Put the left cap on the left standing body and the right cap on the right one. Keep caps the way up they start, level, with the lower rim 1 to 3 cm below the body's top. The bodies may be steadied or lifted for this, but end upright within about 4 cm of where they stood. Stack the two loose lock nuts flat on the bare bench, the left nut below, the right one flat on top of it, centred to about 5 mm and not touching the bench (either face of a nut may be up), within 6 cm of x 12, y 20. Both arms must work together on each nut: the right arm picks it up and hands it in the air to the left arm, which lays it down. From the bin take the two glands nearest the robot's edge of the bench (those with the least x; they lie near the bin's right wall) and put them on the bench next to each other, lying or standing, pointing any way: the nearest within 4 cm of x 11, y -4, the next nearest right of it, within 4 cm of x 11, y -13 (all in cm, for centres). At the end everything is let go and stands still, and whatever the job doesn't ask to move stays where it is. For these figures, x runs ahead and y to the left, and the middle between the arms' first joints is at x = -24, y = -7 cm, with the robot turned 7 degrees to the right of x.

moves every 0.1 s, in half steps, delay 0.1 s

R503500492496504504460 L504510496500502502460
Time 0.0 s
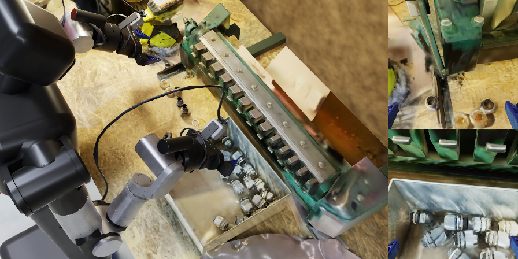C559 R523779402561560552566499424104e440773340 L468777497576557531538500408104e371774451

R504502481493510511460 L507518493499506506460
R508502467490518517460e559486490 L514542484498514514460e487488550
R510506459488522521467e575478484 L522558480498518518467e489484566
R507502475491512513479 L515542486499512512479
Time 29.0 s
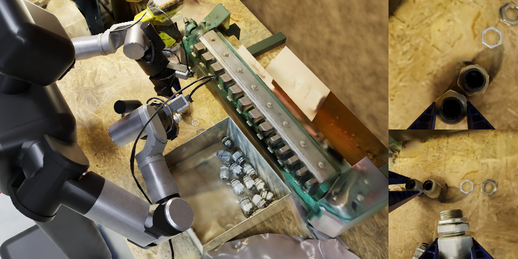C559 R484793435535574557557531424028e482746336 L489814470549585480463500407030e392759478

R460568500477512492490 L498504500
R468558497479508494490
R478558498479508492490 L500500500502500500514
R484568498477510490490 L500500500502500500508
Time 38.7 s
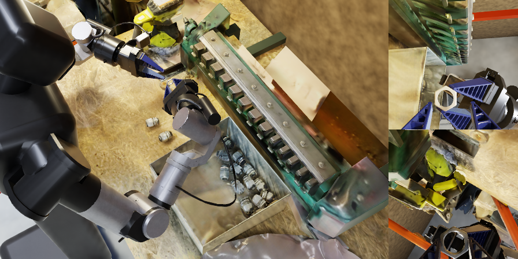C559 R481774458477548585431553451027e468762345 L477771464591506459502400492038e362772458

R503486508507506509490 L503502494488500497500
R503488508507506509490 L503500492487500495500
R504492504502504504490 L504500496492500499500e493498507
R504496502 Le491494513
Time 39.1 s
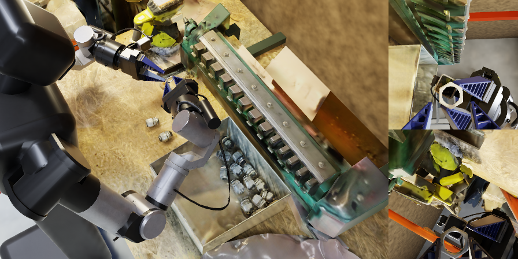C559 R481772460477543587426550456027e466763345 L478771462591500458499400499038e362772457

R504496502 L498504500
R504498500
R504498500
R504498500
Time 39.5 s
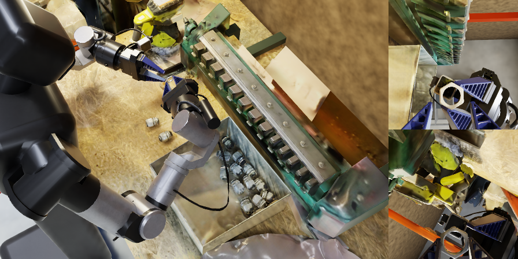C559 R481772460477543587425550456027e466763345 L478771462591500459500400499038e361772458

R504498500
hold
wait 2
L508500497
L515500494502500498500
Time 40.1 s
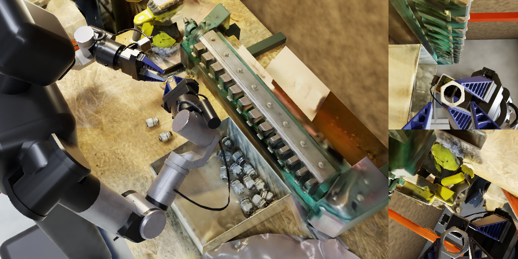C559 R482772460478543587426550456027e466763345 L478771462591500458500400500038e361771458

L519500492
L519500490e503496512
L515500488e498496514
L508502485
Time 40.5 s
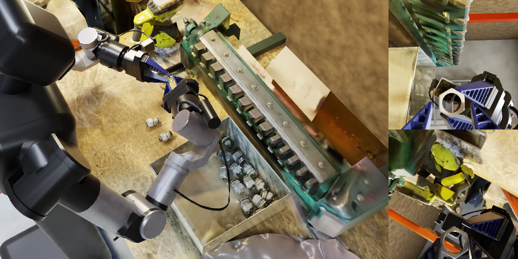C559 R482772460478543587426551456027e466763345 L481771461591500459499400499038e362771459

L505500491
hold
L500500500500500500475
L500500500500500500475
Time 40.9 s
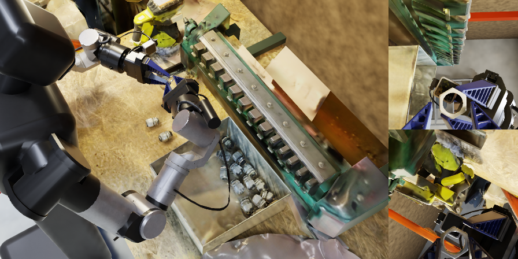C559 R482772460478543587426551456027e466763345 L482771459591500458499400499033e362771459

L502500500500500500486
L502500500500500500488
L500500500500500500488
L500500500500500500488
R498500502500500502514
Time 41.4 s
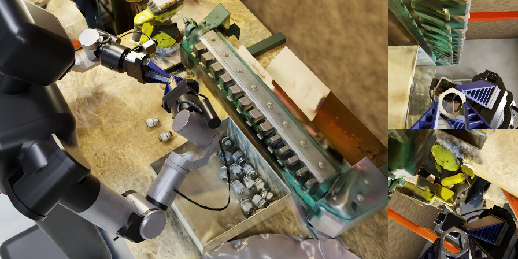C559 R482772460478544587426551456027e466763345 L482771459591500458499400499026e362771459

R498500502500500502510
R498500500500500500507e505496493
Re505496491
hold
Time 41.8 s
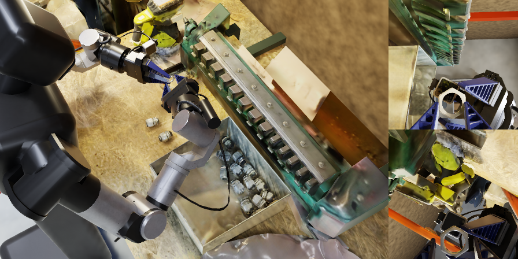C559 R482772460478543587426550456037e466762345 L482771459591500458499400499026e362771459

hold
R507500491 L493500511
R514500478 L486500524
R521512472491500493500 L470516539509498507490
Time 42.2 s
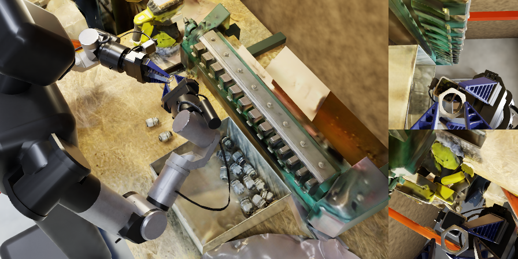C559 R482771459477543587426551456037e467762344 L481771460591499458499400500026e361771460

R521522474482498486500 L459530545515496512490
R513512487487496489500 L469522528511496509490
R507514491485496488500 L470528519513496513490
R509526491478494482500 L460542522520496518490
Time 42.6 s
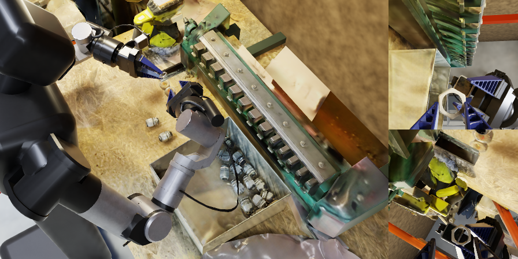C559 R486774455480553583430551450037e471759343 L475776467591509460506401492026e356769463

R507518493484494484500 L466536520518496514490
R509520493482496486500 L466536520520496514490
R513528489476496482500 L456544525524494519490
R509518493482494486500 L466534520518496514490
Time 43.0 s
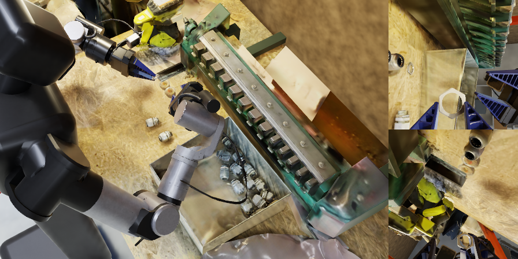C559 R488779453484566574438551441037e475755345 L468784471590526466519404478026e349766465

R511520491482494484500 L468528520518496514490
R515530488474494479500 L461538526524494521490
R515532488471494477500 L455540527529494523490
R515530488471492477500 L458536525529496523490
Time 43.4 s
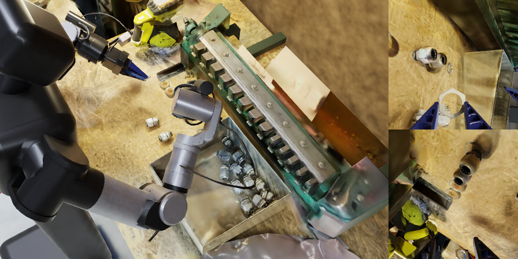C559 R490784451490578561447548430037e480751349 L460792477587543475533413464026e342762467

R517532486471492477500 L462532522529496523490
R515530488471492477500e508480539 L464528522529494523490
R513532489471492477500e505482542 L464526520527494523490
R513530491471492477500 L466524520527496523490
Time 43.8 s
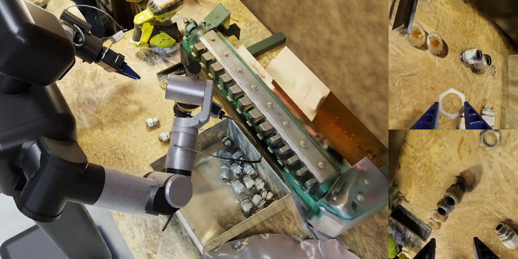C559 R493790449502590543458540418037e483746356 L452799483579561491549429450026e337758468

R515532488471494477500 L468524522529496523490
R513532489471494477500 L470522519529496523490
R515532486471492477500 L470520517527496523490
R515530488471492477500 L474518519527496523490
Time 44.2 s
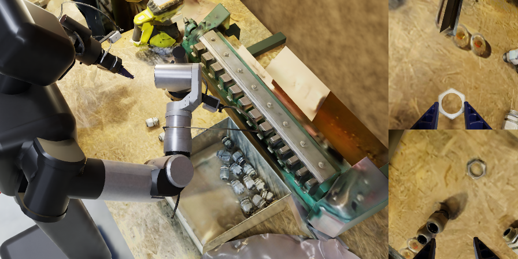C559 R496797446516596525468529410037e483742365 L445805489566574508563451440026e337758468

R515530486471492477500 L474518521527494523490
R515532486471492477500e497470547 L476516519527494523490
R517532486469494475500e493468549 L474518517527496523490
R519530488471494475500 L476518517527496523490
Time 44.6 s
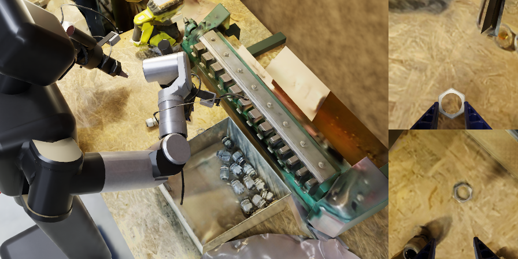C559 R499803444531595506477514404037e481737375 L438809494551581528573476436026e340760468

R519536490476494481500 L476528517524496521490
R523542489480496484500 L478536517524496521490
R521538494489498491500 L483546508514498515490
R518532496e497490510 L498548496
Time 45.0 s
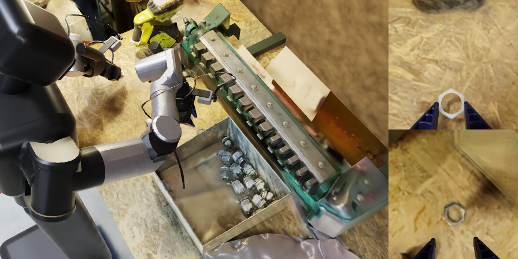C559 R502810443542590493481501402037e477735384 L433815499537582544577499436026e344763467

R514516496e506484503 L498536500
R512504497 L496526498
R506500497 L498512498
R504502498 L498506498
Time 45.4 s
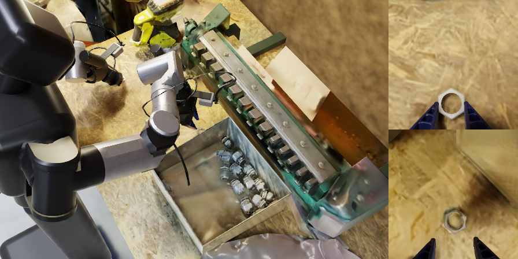C559 R503813443543590492482500402037e476734385 L433821499537582544577500436026e344764465

R504502498 L500502500500500500514
R506502497 L500500498500500500512
R504500498 L502500498500500500509
hold
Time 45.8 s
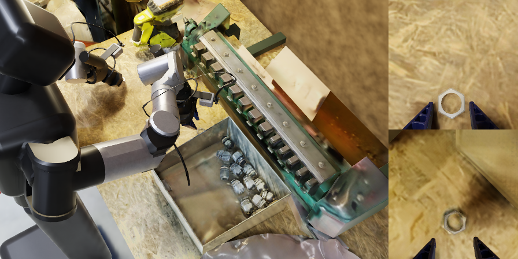C559 R503813442543590492482500402037e476734385 L433822499536582544577500436037e344764465

hold
hold
L500492500
L500486500
L502478498
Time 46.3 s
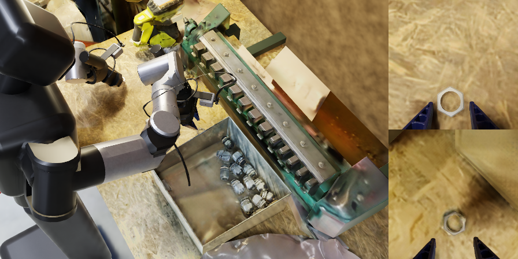C559 R504813442543590492482500402037e477734385 L433821498536582544577500436037e344764465

L502478496
Re506484503 L502480496
Re506482503 L502484496
R506498501 L502486498
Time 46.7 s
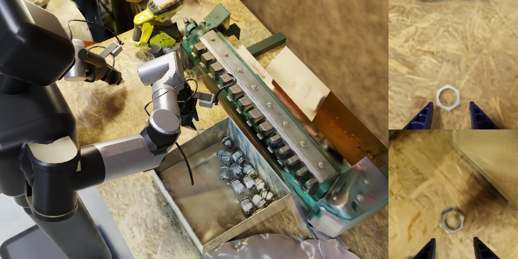C559 R503813442543590492481500402037e477733385 L433817497536582544577500436037e344764465

L502490500
R496502500 L500490498
L500488496
L502488496
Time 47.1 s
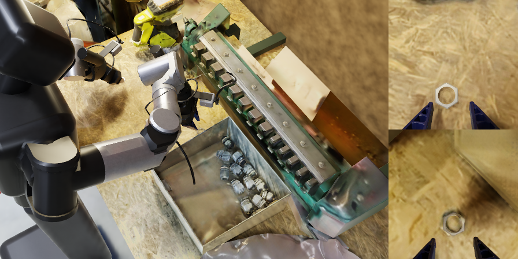C559 R504813442543590492482500402037e477732385 L433815496536582544577500436037e345764465

L502492498
L502496500
Re504488502
Re504488502
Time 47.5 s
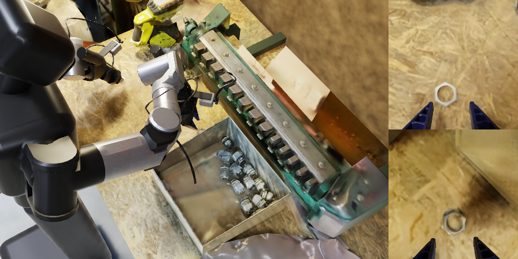C559 R503813443543590492482500402037e478732385 L433814496536582544577500436037e345764465

R506498499
hold
hold
hold
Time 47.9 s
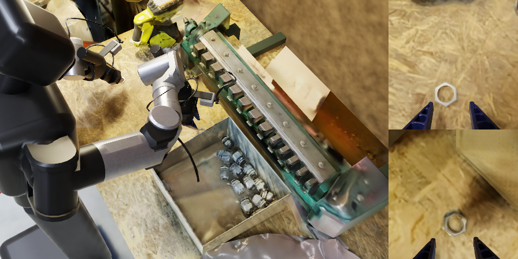C559 R504813443543590492482500402037e478731386 L433814496536582544577500436037e345764465

hold
hold
hold
R504508498500502496500
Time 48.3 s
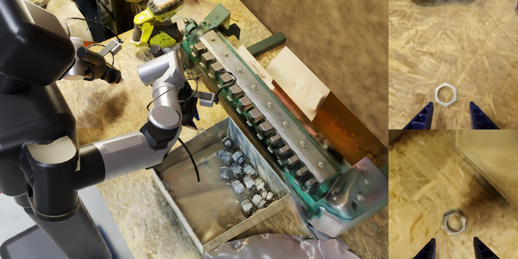C559 R504813442543590492482500402037e478731386 L433814496536582544577500436037e345764465

R508518497499504494500
R506532497497506492500
R510538495497510490500
R506532495497506494500
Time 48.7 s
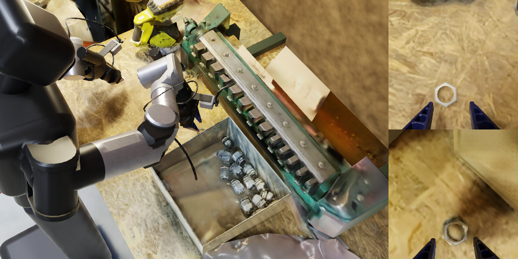C559 R505817442547588490478501402037e475732387 L433814496536582544577500436037e345764465

R504524496
R500520498
R498518498
R498512498
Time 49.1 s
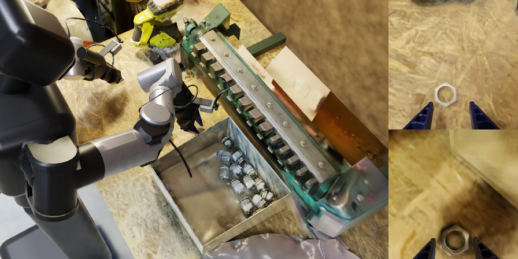C559 R506821442549587488476501403037e472734389 L433814496536582544577500436037e345764465

R498506498
R496502500
hold
R496502500500500500476
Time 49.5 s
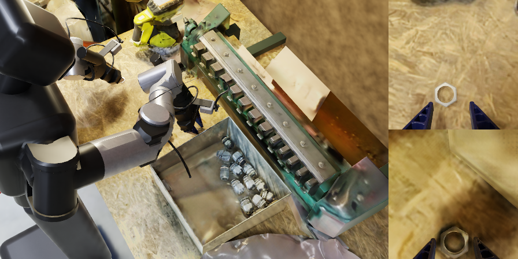C559 R506822442549587488476500403037e472735389 L433814496536582544577500436037e345764465

R498502500500500500476
R498502500500500500486
R498502500500500500488
R498502500500500500488
R498502500500500500488
R496488498 L508492495495502494500
R494474497 L515486490489502491500
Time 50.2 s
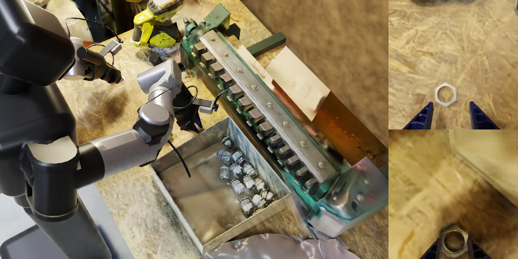C559 R506822442549587488476500403026e472734389 L433814496537582543577499436037e345764466

R492448497507500505490 L521476490484504486500
R486430502513502509490 L529470487480504482500
R490442503511502507490 L519476492486502485500
R483452510520500514490 L523472489484504484500
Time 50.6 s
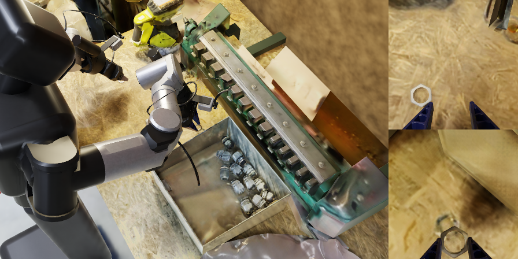C559 R504813441545589492475504403026e479731383 L438809492547582532574483435037e344763467

R483450510528504521490e550476440 L530468481476506481500
R485450508531506523490e547482433 L535460486475504477500
R481456512531504523490 L535462486475504477500
R481460512531504523490 L533464486474504479500
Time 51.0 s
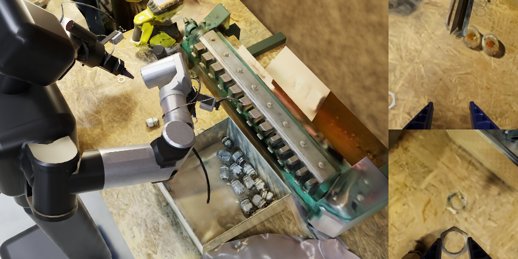C559 R500804442531595508470518406026e487728372 L446802487560578515567461437037e342762468

R483460510531506523490 L535466486474504479500
R481460512533506523490 L537464486475506477500
R485460512533506523490 L534464484473506477500
R483462512531506525490 L534464484474504479500
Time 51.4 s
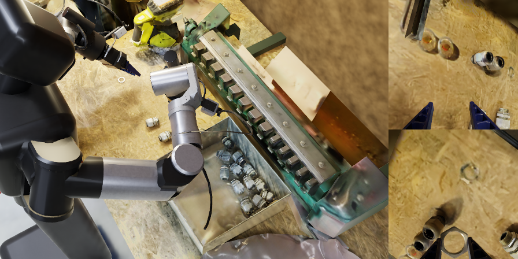C559 R495796445516595529463533413026e491729359 L453794483573568497555438444037e342761469

R483462514531506525490 L536464484474504479500
R486464516531506523490 L538464484473504477500
R486464516531506523490e487532453 L536464484473504477500
R486464516531506523490e483536458 L536464484474504479500
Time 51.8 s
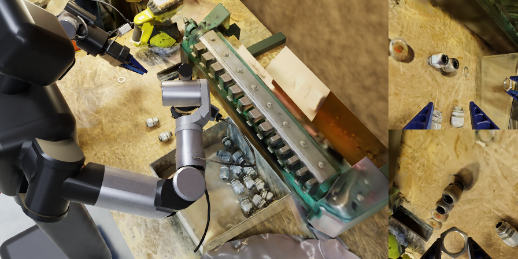C559 R491789448501587549452543423026e491733347 L461786478583553481541420456037e345763469

R484464518531506523490 L536464484474504479500
R486466520531506523490 L536466480471504477500e534522480
R484466520531506523490 L536470478471504477500e538524476
R486468520529506523490 L533474474472506479500
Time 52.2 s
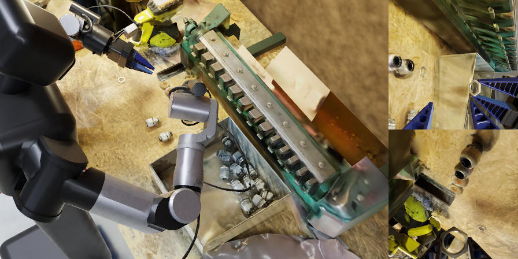C559 R487782453489573567442550436026e488740340 L468778473589533469524407472037e351766466

R486470522528504521490 L531478474476504481500
R494482515518504514490 L520490482485502488500
R495488511513504513490 L514494480487502489500
R493482513515504510490 L514494480487504489500
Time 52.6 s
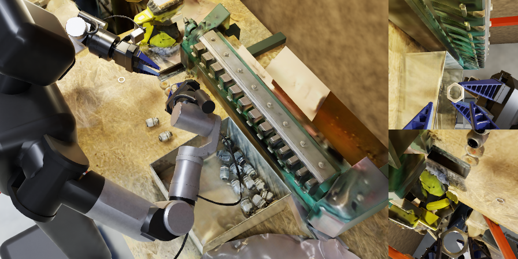C559 R484777456482559579433551446026e484745336 L474773469591516463511402485037e356769462

R495486509513504511490 L514496480487504491500
R495486509511502509490e482522500 L512496485489502493500
R497490508509502507490e484520504 L508498485491502495500
R498494504504500504490 L505500491494502499500e497496508
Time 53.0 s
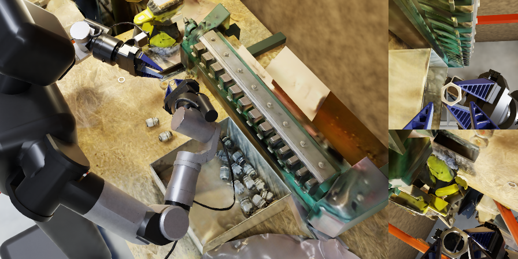C559 R483774458479550584429551452026e481749335 L476772465591507460504400493037e359771459

R500494502504502504490 L503502494496502498500e493496511
R500492504506502503490 L503504492496502496500
R496492504506500503490 L505502489494500497500
R499492506507502505490 L507500489494500497500
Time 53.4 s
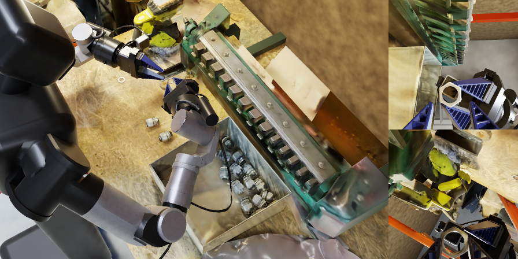C559 R482773459478546586427551454026e479751335 L477771464591503459501400497037e360771459

R501492506507502505490 L505500491e499498506
R500496502 L503502494e495496511
L500504496
L498504498
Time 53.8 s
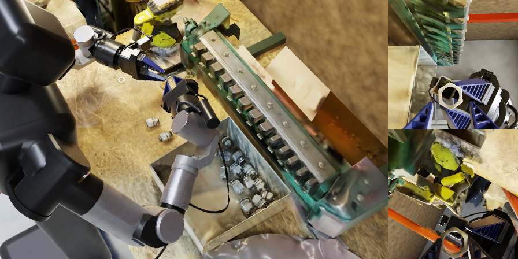C559 R481772460478543587425550456026e478752335 L478771462591500459500400499037e360771459

R502496500 L498504500
R502496500 L498504500
L500504500
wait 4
L508500497498502502500
L515500494496502504500
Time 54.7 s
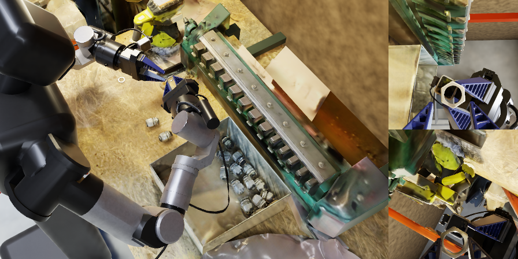C559 R482772460478543588425550457026e478752335 L478771462591501459501400499037e360771460

L517498492
L515498488
L513498487
L510498485e499498506
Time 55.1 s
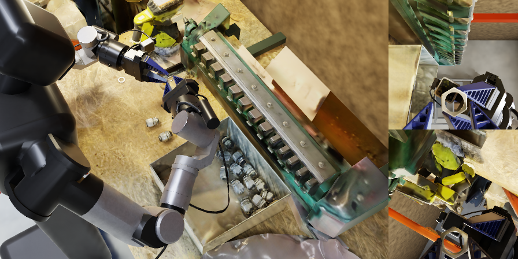C559 R482772460478543588425550457026e478752335 L481771460591502458503400500037e361771461

L507496491e495496509
L502498496
L500496500500500500476
L500496500498500500476
